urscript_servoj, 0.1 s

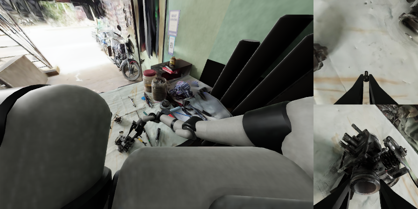R joints -17 -18 -32 -36 -38 -68 -77, 314 226 56, -65 61 -45, 34 76 55, 35. L joints -34 84 -60 -88 17 -18 -52, 369 381 75, 4 -45 -89, -99 -14 3, 7. Torso joints 709. Base. Camera 63 58 617, 70 -1 -72, 0 -100 1
servoj([-0.3024, -0.3160, -0.5637, -0.6328, -0.6660, -1.1953, -1.3466]) # right
rq_move(155) # right
servoj([-0.5892, 1.4602, -1.0417, -1.5355, 0.3036, -0.3059, -0.9059]) # left
rq_move(235) # left
set_torso([0.709])
set_base([0.000, 0.000, 0.0000])

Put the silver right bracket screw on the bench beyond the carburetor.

rq_move(180) # right
servoj([-0.5628, 1.4174, -1.0037, -1.4780, 0.2454, -0.3707, -0.9059]) # left
rq_move(255) # left
set_base([0.000, 0.000, -0.0001])
